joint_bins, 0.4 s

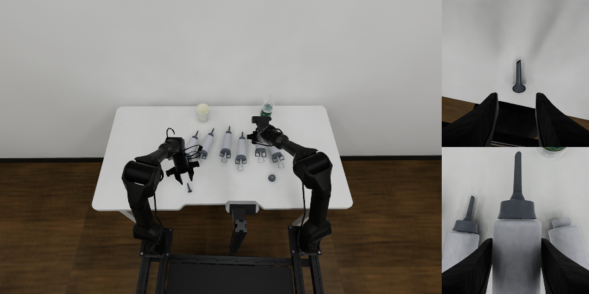R joints 25 117 -78 -25 31 42, 458 -151 90, 48 0 -88, 1 -100 0, 43. L joints -13 106 -61 -11 63 -29, 251 197 68, -30 -10 -95, 33 -94 0, 37. Camera -164 45 1079, 50 -1 -87, -1 -100 0

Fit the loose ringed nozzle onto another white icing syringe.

123 150 111 153 139 102 81 127 145 138 125 102 133 69
